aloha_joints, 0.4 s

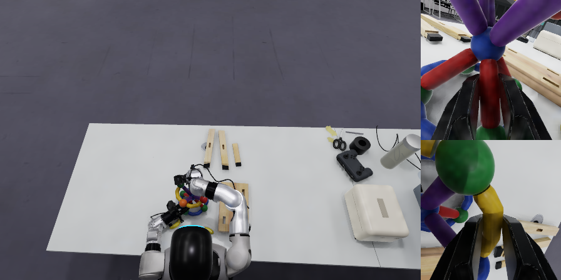R joints -96 -19 78 19 22 55 52, 360 41 140, 34 19 -92, 91 18 38, 16. L joints 5 10 0 5 -20 6 -57, 279 44 52, 57 -82 0, -78 -54 33, 17. Camera -103 -45 1184, 54 -1 -84, -1 -100 0
[0.087, 0.172, 0.001, 0.079, -0.343, 0.105, -0.998, 0.20, -1.681, -0.338, 1.364, 0.338, 0.387, 0.953, 0.906, 0.19]

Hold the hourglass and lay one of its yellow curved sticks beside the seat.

[0.086, 0.171, 0.001, 0.082, -0.344, 0.100, -0.998, 0.00, -1.725, -0.318, 1.370, 0.458, 0.377, 0.877, 0.969, 0.00]
